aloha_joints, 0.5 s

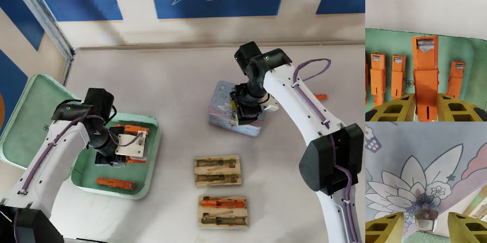R joints 25 137 130 -78 -15 101, 426 -62 91, -3 29 -96, -97 -25 -4, 39. L joints -4 88 71 -71 10 87, 272 255 122, 1 -18 -98, -100 1 -1, 18. Camera 11 7 856, 45 11 -89, 5 -99 -10
[-0.073, 1.544, 1.238, -1.232, 0.178, 1.523, 0.19, 0.432, 2.383, 2.277, -1.358, -0.268, 1.766, 0.42]

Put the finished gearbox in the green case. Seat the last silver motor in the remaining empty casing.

[0.083, 1.680, 1.228, -1.167, 0.192, 1.808, 0.05, 0.432, 2.383, 2.278, -1.358, -0.268, 1.766, 0.42]
